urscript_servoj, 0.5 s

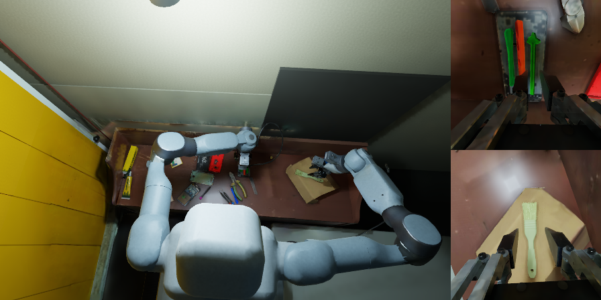R joints 38 11 -99 87 34 -8 -54, 407 -419 125, 10 33 -94, 96 -30 0, 38. L joints -16 -85 82 -69 13 -18 64, 461 -73 47, 1 -1 -100, -3 100 -1, 16. Camera 35 -7 1331, 36 2 -93, 6 -100 0
servoj([0.6616, 0.1980, -1.7261, 1.5132, 0.5856, -0.1477, -0.9467]) # right
rq_move(160) # right
servoj([-0.2756, -1.4912, 1.4253, -1.2011, 0.2301, -0.3210, 1.1139]) # left
rq_move(215) # left

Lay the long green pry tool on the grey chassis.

rq_move(159) # right
servoj([-0.3178, -1.4449, 1.4062, -1.3212, 0.2000, -0.2732, 1.1608]) # left
rq_move(84) # left
